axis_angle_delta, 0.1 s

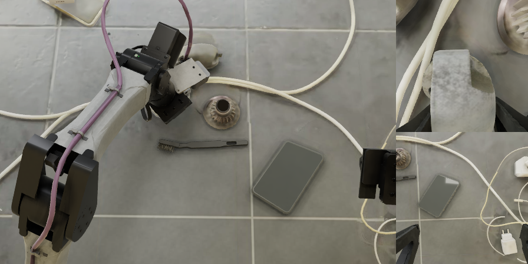R 269 -296 312, 46 -1 -89, 0 -100 1, 90. L 455 57 47, 16 -17 -97, -76 -65 -2, 43. Camera 99 -16 949, 31 1 -95, 5 -100 0

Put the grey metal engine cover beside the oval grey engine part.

right position: 0.0 0.0 0.0
left position: 0.1 -0.3 -1.9; rotation: -0.24 0.56 -0.80 1.7; gripper: 0.0
